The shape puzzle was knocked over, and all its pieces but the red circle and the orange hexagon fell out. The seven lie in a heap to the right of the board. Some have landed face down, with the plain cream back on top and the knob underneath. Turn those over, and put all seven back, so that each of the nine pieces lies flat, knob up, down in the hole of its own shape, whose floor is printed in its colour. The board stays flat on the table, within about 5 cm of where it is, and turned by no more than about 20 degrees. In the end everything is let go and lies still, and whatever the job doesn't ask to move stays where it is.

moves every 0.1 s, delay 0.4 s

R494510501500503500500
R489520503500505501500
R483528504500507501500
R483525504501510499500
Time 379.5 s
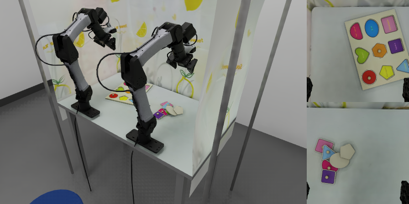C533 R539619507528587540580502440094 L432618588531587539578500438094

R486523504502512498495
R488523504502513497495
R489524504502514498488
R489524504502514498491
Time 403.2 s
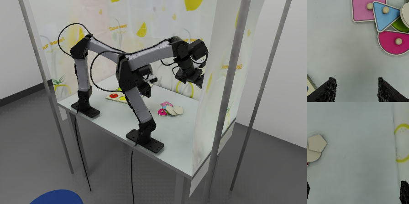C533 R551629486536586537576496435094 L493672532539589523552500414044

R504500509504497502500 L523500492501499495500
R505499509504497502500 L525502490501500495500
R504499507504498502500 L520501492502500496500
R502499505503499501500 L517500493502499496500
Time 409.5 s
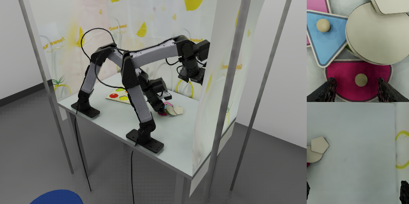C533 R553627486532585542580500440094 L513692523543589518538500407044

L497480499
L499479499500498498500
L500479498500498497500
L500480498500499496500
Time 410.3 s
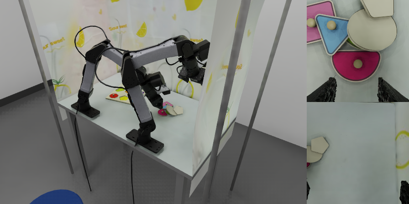C533 R553627486532585542580500440094 L511683521544588517538499407044

L499503501
L500503500
L500503500
L500503500
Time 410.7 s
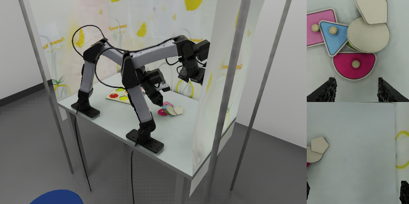C533 R553627486532585542580500440094 L511679521546587517538498408044

L500503500
L500503500
L500503500
L500503500
L503508502
L506514503500501502500
L510519505
L513524506499501503500
L516524506
L518521507497501500500
L516513505497501499500
L513511502497502499500
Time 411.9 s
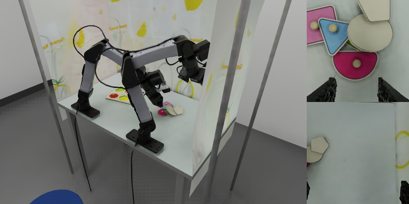C533 R553627486532585542580500440094 L511682521544588518538499408044

L511511499497502498500
L510513499497502498500
L509515499498502499500
L507517500
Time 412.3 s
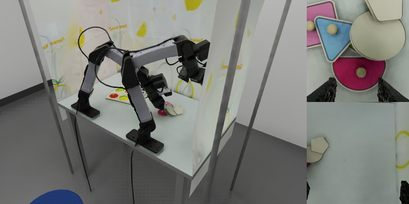C533 R553627486532585542580500440094 L513687523541589518539501408044

L505518500
L504518500
L504519500
L502520501
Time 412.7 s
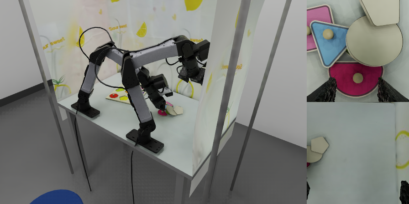C533 R553627486532585542580500440094 L515688523542589517539500408044

L501522501
L499520501
L498519501
L497517501498502502500
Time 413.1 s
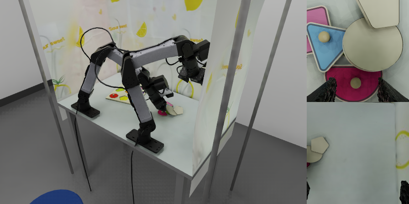C533 R553627486532585542580500440094 L516690523543588517539499408044

L497517501498502502500
L497517501498501502500
L498514501
L499508501
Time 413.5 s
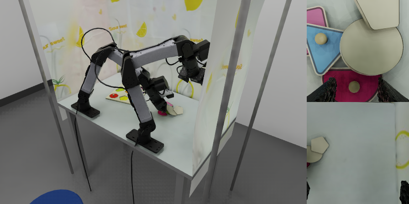C533 R553627486532585542580500440094 L517691523544588517539499408044

L501502500
hold
hold
hold
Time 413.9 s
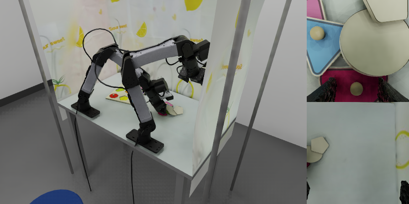C533 R553627486532585542580500440094 L516694523543589516538498408044

hold
L499501500500500501460
L499501500500500501460
L499501500500500501477
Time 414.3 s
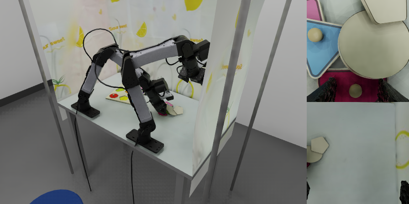C533 R553627486532585542580500440094 L516695523543589515538497407044

L499500500500500501491
L498501500500500501491
L498501500500500501491
L498501500
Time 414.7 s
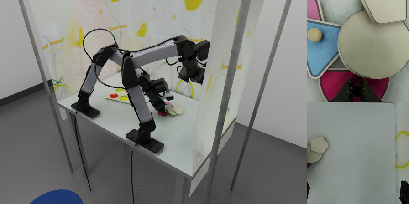C533 R553627486532585542580500440094 L516695523543589515538497407009

L498501500
L498501500
L498501500
L498501500
L498501500
L498501500
L498501500
L498501500
L498501500
L498501500
L498501500
L498501500
L491499501
L484498502
L482489503
L483479503
L485472510501502501491
L485465517501504500491
L485464526501506498491
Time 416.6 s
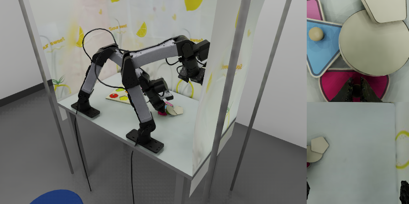C533 R553627486532585542580500440094 L515694523544589515537497407009

L487466529502508496491
L486471529502510496491
L487474526502512496491
L488474526502512496491
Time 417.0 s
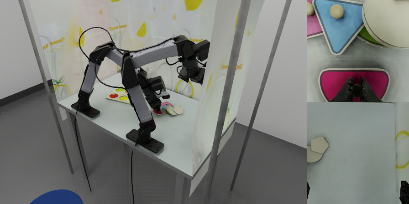C533 R553627486532585542580500440094 L509692527538591515537500407009

L489473526503512496491
L489473526503512495491
L489474525503513495491
L488475526503513496491
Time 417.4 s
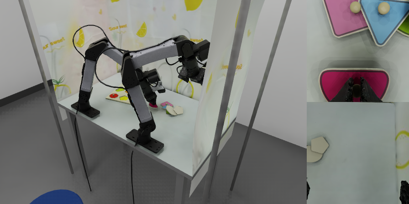C533 R553627486532585542580500440094 L502689537537592513532501405009

L488476526503513496491
L488477526503513496491
L486479525503513496491
L487480525503513496491
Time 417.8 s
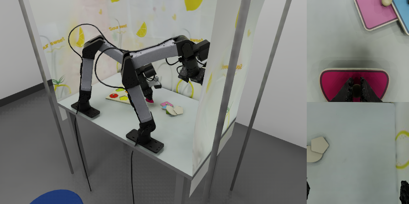C533 R553627486532585542580500440094 L496686547536593511524502403009

L487480525504513496491
L487481525504514496491
L487481525504514496491
L487481526504514495491
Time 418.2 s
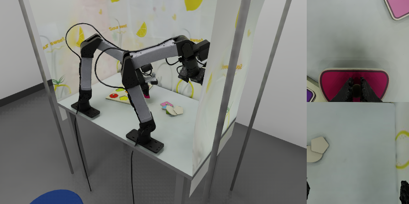C533 R553627486532585542580500440094 L490685557535593508517502401009

L488481526504514495491
L490481527504514495491
L491481527505514495491
L493481529505514495491
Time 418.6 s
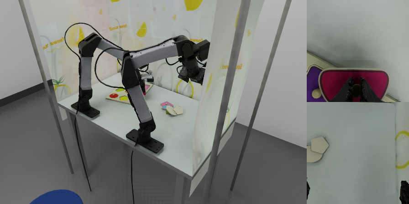C533 R553627486532585542580500440094 L484685567534594506509503400009

L494482530505514495491
L494484531505513496491
L493488531504513497491
L492491530503514498491
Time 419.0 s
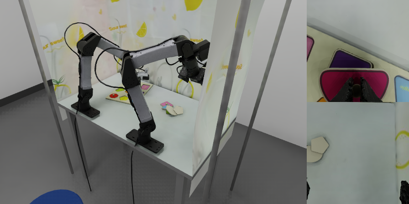C533 R553627486532585542580500440094 L477685576534594503501503400009

L492490530503514498491
L491490530503514498491
L491490529504514498491
L490491529503513498491
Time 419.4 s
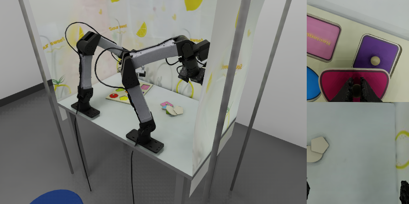C533 R553627486532585542580500440094 L471683586534594503493506400009

L489491529503513498491
L489491529503513498491
L489491529503513498491
L490491527503513498491
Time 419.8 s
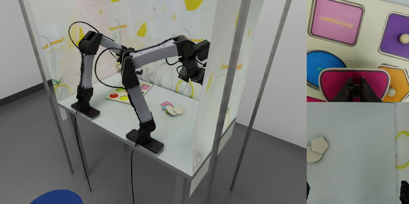C533 R553627486532585542580500440094 L466684596533594501484507402009

L491492525502512499491
L492492523502511499491
L492492521502511499491
L493495518501509498491
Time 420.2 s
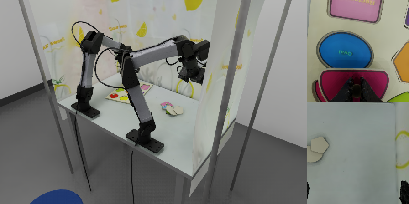C533 R553627486532585542580500440094 L460684606532595500476508403009

L494498516501508498491
L498498509501506498491
L501501505501505498491
L503501503501504497491
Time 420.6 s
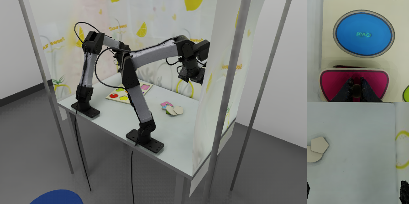C533 R553627486532585542580500440094 L456685614531595499468509406009

L504502504501503497491
L504504503501503497491
L504505503501502497491
L505506503502502497491
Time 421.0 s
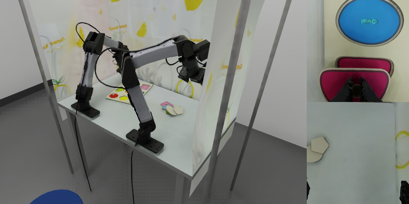C533 R553627486532585542580500440094 L453687617530595497465509407009

L505507502502502497491
L506508502502502497491
L506506504502501497491
L506503504502501497491
